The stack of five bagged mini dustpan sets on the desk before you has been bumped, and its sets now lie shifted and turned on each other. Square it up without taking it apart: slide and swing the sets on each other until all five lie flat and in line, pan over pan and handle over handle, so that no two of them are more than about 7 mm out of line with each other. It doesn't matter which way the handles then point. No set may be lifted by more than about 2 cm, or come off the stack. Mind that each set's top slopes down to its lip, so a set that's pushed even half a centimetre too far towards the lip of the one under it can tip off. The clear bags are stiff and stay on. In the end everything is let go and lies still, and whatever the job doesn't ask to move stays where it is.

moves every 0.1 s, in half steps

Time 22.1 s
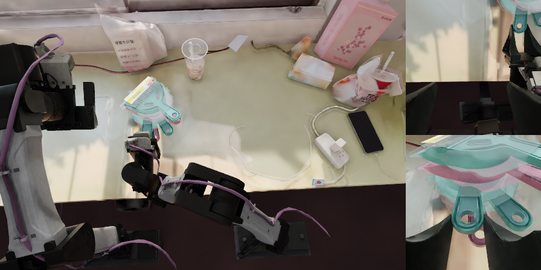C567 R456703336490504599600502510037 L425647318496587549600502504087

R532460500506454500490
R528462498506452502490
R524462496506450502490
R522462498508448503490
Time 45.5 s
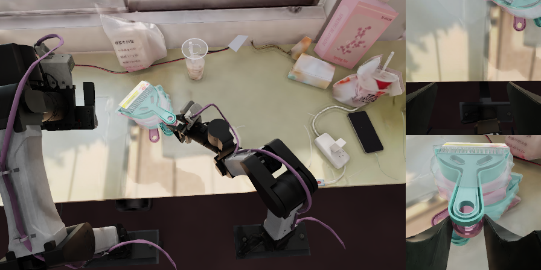C567 R474694342416505554554501584037 L425647318496587549600502504087

R496466498507558509490
R495470508507552509490
R497474516505544508490
R502476522506536506490
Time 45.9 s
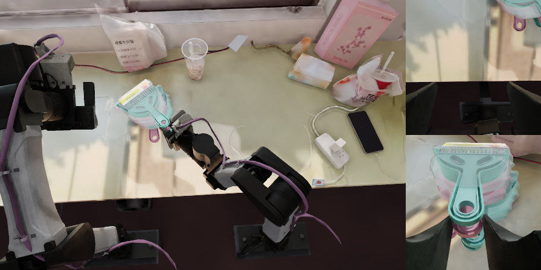C567 R470694339429504570570500571037 L425647318496587549600502504087

R502478522506528506490
R498476520506522506490
R501480516506516506490
R503484512504512504490
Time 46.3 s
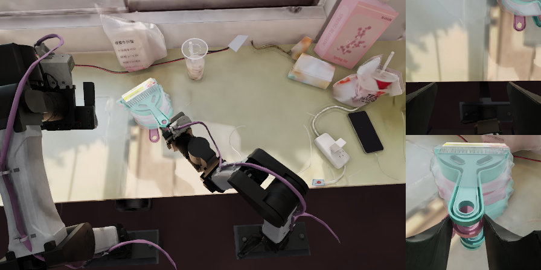C567 R470695339434505575575500566037 L425647318496587549600502504087

R505490510504510502490
R506494506502508502490
R506500504502506500490
R506500502
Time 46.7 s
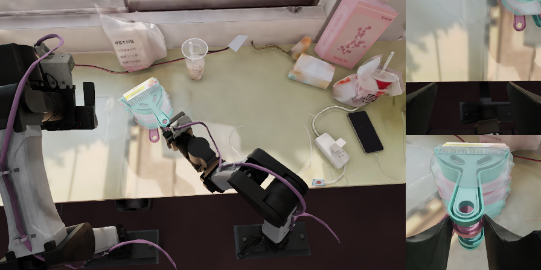C567 R470695340436505576576500564037 L425647318496587549600502504087

R506500502
R506500502
R506500502
R506500502
R506500502
R504500502
hold
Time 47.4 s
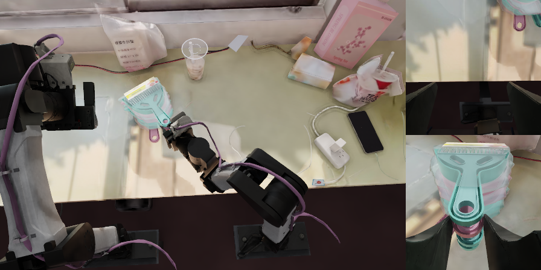C567 R471695340437504577577500563037 L425647318496587549600502504087

hold
hold
R502500500500502500532
R502500500500502500532
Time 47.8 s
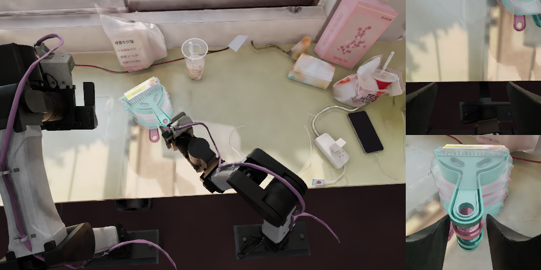C567 R471694340437503578578500563044 L425647318496587549600502504087

R502504500498500498523
R502504498
R502504498
R502504498
R502504498
R496514504498500498500
R487522507496502498500
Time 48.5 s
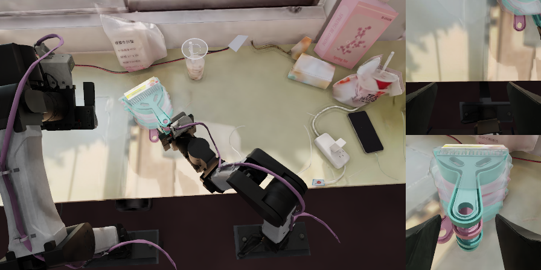C567 R471694340437503578578500563067 L425647318496587549600502504087

R487542509494504496500
R487548509494506496500
R489540511496506498500
R489528511498506500500
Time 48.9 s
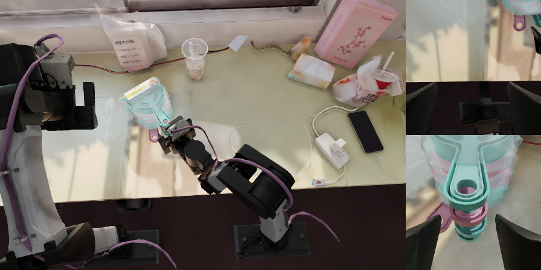C567 R470704340439510579579499561067 L425647318496587549600502504087

R489518513
R489514511
R491514511
R491514509
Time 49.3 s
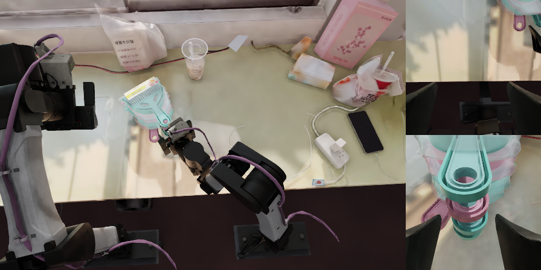C567 R470707341440510579580498560067 L425647318496587549600502504087

R491508509
R494506506498502502500
R496504504
R498504502
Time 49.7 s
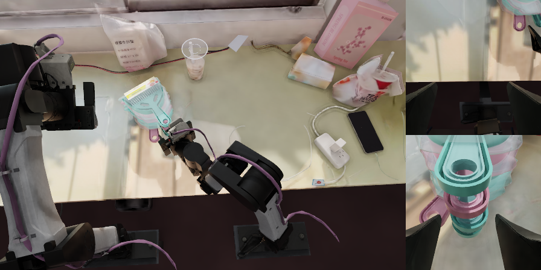C567 R470708341440510580580499560067 L425647318496587549600502504087

R498506502
R498506502
R498510502
R498508502
R498508502
R498508502
R498508502
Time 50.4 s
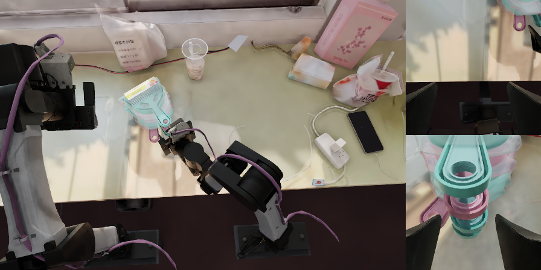C567 R470708341440510580580499560067 L425647318496587549600502504087

R498508500
R498506502
hold
hold
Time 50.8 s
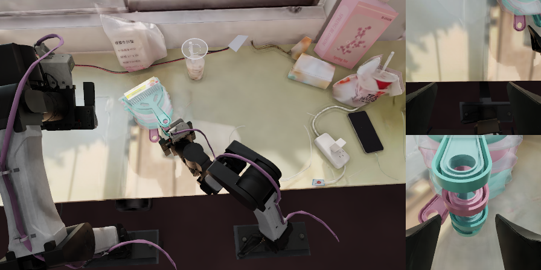C567 R470709341441511580580499560067 L425647318496587549600502504087

R496498502
R496498502
R496498502
R496498502
R496496502
R496496502
R498496502
R498496502500500500460
R498496502500500500460
R498496502500500500471
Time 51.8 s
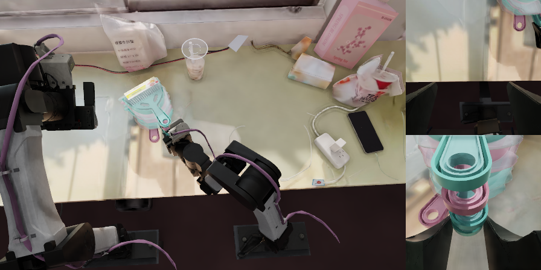C567 R470710341441511580580499560036 L425647318496587549600502504087

R498496502500500500485
R498496502500500500485
R498496502500500500485
R500504500498500498490
R502514496496500496490
R492498499500514500490
R482480505502528504490
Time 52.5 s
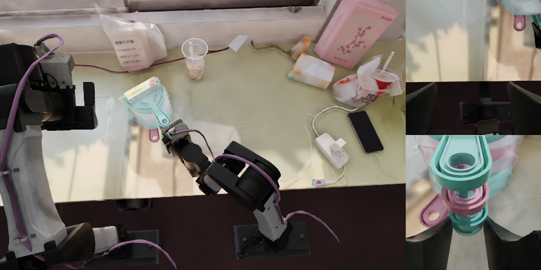C567 R469710340443511581582499557036 L425647318496587549600502504087

R470472500504540506490
R466464499505546508490
R468472500505550508490
R475478506503550508490
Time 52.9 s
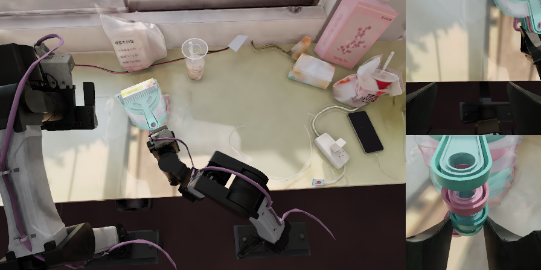C567 R461709337458512590591498542036 L425647318496587549600502504087

R487482511503544508490
R493482514503538508490
R497482514506534506490
R495482512506530506490
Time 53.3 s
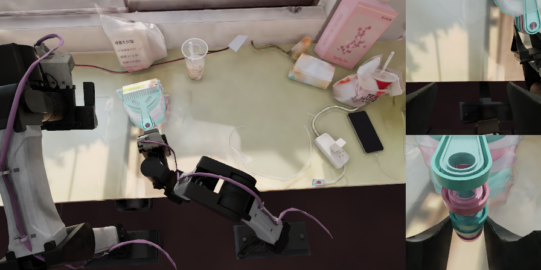C567 R458709337472512595596498528036 L425647318496587549600502504087

R499482510504522506490
R501482510504516506490
R499482510504514506490
R501488508504512502490
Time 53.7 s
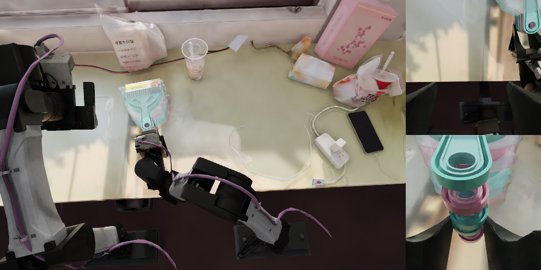C567 R457709337478511597598499522036 L425647318496587549600502504087

R506492504502508500490
R508496503500506498490
R508496505
R508494505
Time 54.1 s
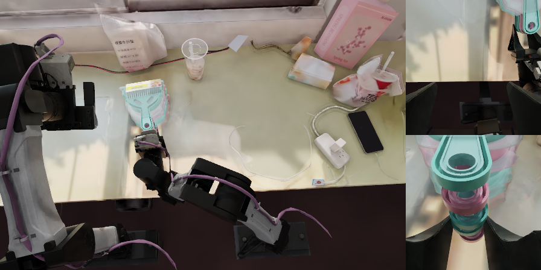C567 R457710337479511597598499521036 L425647318496587549600502504087

R508494505
R508494505
R508494505
R508494505
R508494505
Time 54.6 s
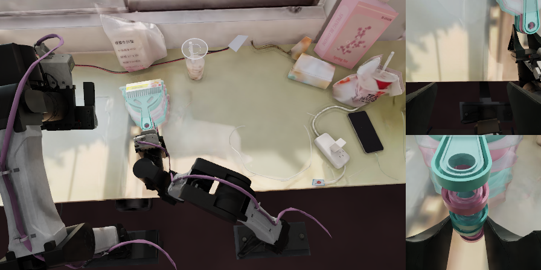C567 R457709337480511597598499520036 L425647318496587549600502504087

R508494505
R508494503
R508496503
R508494503
R508494505
R508494503
R514498503502506498490
R518502501502506496490
R522506500502508494490
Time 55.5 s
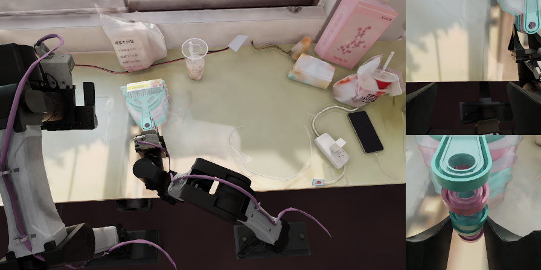C567 R458709337481511598598499519036 L425647318496587549600502504087

R520506500502506496490
R516506499
R508500501
R500496502502500500490
R500496502
R500496502
R500496502
R500496502
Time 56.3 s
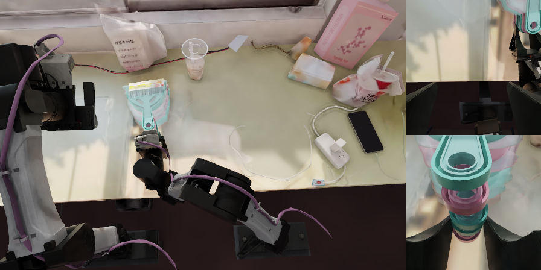C567 R459709338483511598598498517036 L425647318496587549600502504087

R500496502
hold
hold
hold
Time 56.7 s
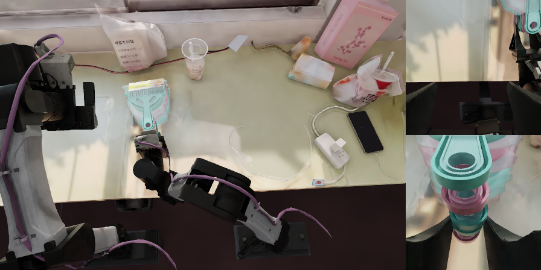C567 R459709338483511598598497518036 L425647318496587549600502504087

hold
R494492502502500504490
R488486501
R488488501
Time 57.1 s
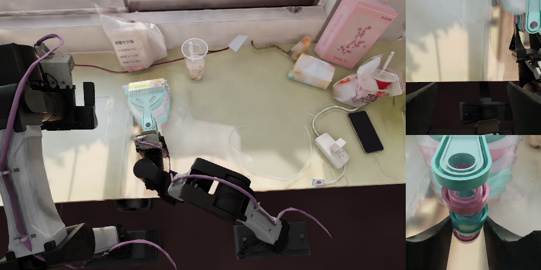C567 R459709338483510598598497517036 L425647318496587549600502504087

R488486501
R490490501
R490492499
R490492499
R490492499
R490492499
R490492499
R492492499
R490492499
R490492499
R490492499
R492492499
R490492499
R492492499
R492492499
R492494499
R486494497500494502490
R480494495500490502490
R480494495500490502490
R478494494500490502490
R478496494500490502490
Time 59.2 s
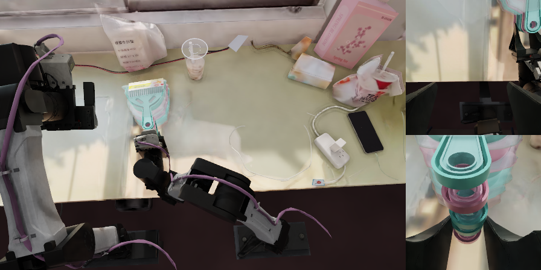C567 R458709338483510598598497518036 L425647318496587549600502504087

R478496494500490502490
R478496494500490502490
R478496494500490502490
R484496495500492502490
R488494497500496502490
R490496497
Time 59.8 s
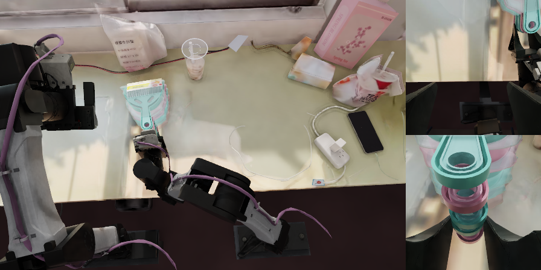C567 R458709337481510598598498519036 L425647318496587549600502504087

R492494499
R492496499
R494496498
R494496498
R494496500
R494496500
R494496498
R494496498
R494496498
R494496498
R494496498
R494496500
R496498500
hold
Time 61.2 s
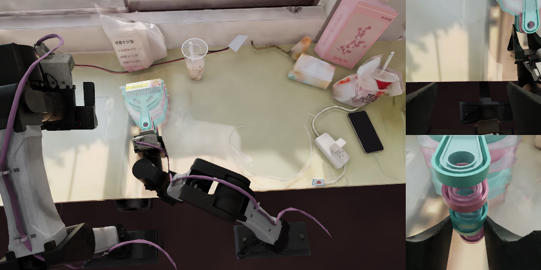C567 R457709337481510598598498520036 L425647318496587549600502504087

hold
R504498502
R508498503500502500490
R508500503
R510500505500504500490
R510498505
R512498505
R510498505
R510498505
R512498505
R512498505
R510498505
R510498503
R510498505
R512498505
R510498505
R510498505
R512500505
R512498505
R510500505
R514498505500506500490
R516500505500508500490
R518498505500508500490
R518498505502510500490
R518498505502508500490
R516500505500508500490
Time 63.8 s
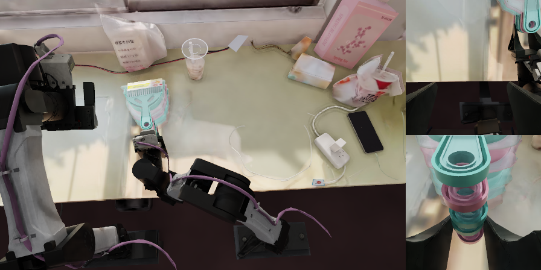C567 R458708337482510598598498518036 L425647318496587549600502504087

R512500505
R510500503500504500490
R510500505
R510500505
R510500505
R510500505
R510500505
R510500503
R508500503
R508500503
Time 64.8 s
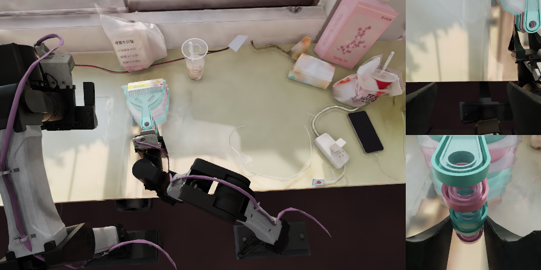C567 R458708337483510598598498518036 L425647318496587549600502504087

R508500503
R506500502
R506500502
R506500500
R506500500
R506500502
R506500502
R506500502
R506500500
R506500500
R506500500
R500500500500498500490
R492500499500494500490
R492500499
R490500499500494502490
R490500497500492502490
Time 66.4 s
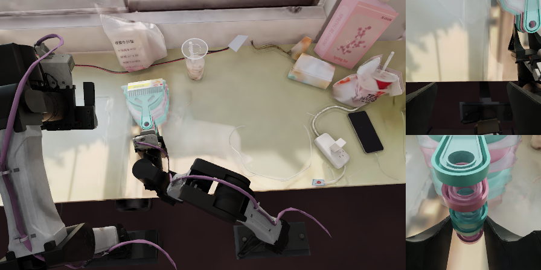C567 R458708337482509598598498518037 L425647318496587549600502504087

R490500497500492500490
R490502497498492500490
R492504497498494500490
R492502497
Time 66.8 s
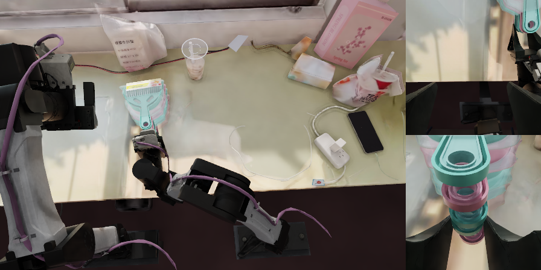C567 R457708337481509598598499519037 L425647318496587549600502504087

R498502500500498498490
R502500500500500498490
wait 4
R506504502
R512508503498502498490
R512510501
R514510501
R514510501
R514510501
R510506501
R506502502
R504500502
R504500502
R504500502
R504500502
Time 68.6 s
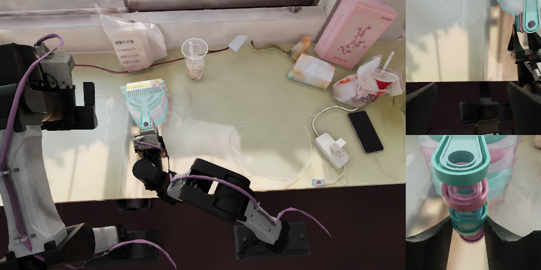C567 R457708337481510598598499519037 L425647318496587549600502504087

R504500502
R504500502
R504498502
R504500502
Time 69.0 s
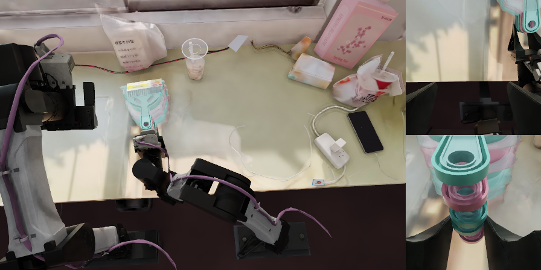C567 R457708337481510598598499519037 L425647318496587549600502504087

R504500502
R504500502
R504500502
R504500502
R504500502
R504506502
R506512502
R506516502
R506518502
R502518498
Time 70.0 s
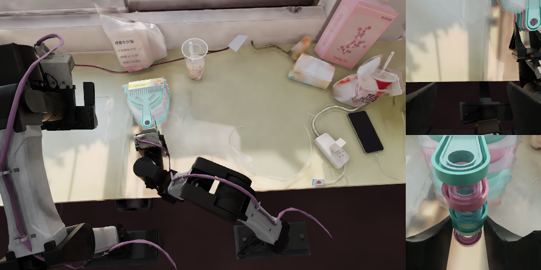C567 R458708338482510598598498518037 L425647318496587549600502504087

R500518494498500498532
R498518494498500498532
R498518494498498498523
R496518494
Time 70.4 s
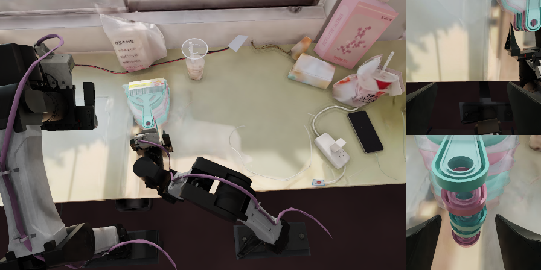C567 R459708339483510598599498517067 L425647318496587549600502504087

R496518494
R496518494
R494518494
R495518492
R495518492
R495518492
R495518492
R494518494
R496518494
R496516494
R494516494
R496516494
R496516494
R494516494
R496516494
R496516494
R502500476500498500511
R509482459504498502511
R517466437506500502506
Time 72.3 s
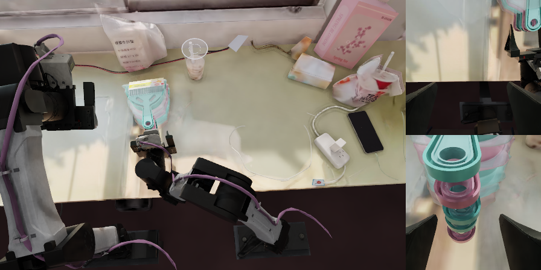C567 R461709337484510598599497516077 L425647318496587549600502504087

R512444419508498505500
R508424422508498507500
R511416435508500505500
R503412458507502509500
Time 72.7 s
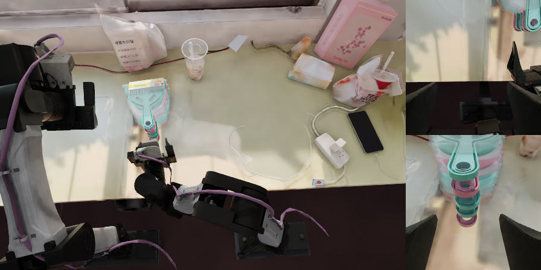C567 R461698327482506598598499518077 L425647318496587549600502504087

R492414473505502510500
R493452483504500504500
R491476487
R491494489502498502500
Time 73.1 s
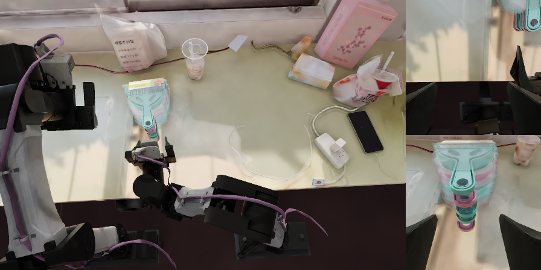C567 R462690325484503599599500516077 L425647318496587549600502504087

R491502487500496500500
R491510487498496498500
R491510487
R491508487
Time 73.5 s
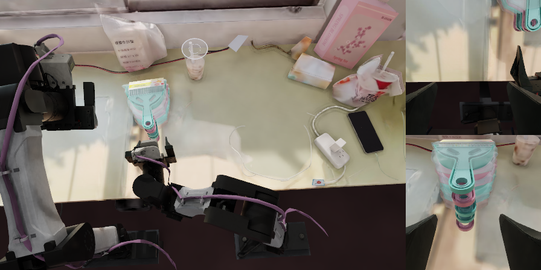C567 R462691325484504599599499516077 L425647318496587549600502504087

R491504487
R491504487
R491504487
R491504487
R491504487
R491504489
R494504494
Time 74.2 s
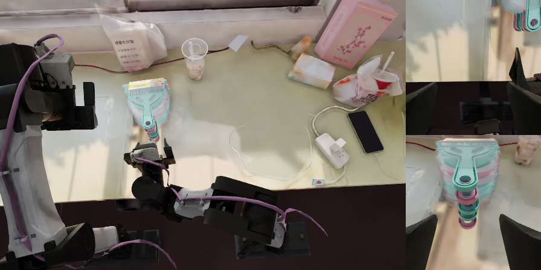C567 R462691324483504598599499517077 L425647318496587549600502504087

R498504498
R498504498
R498504498
R498504498
R498504498
R498504498
R498504498
R498504498
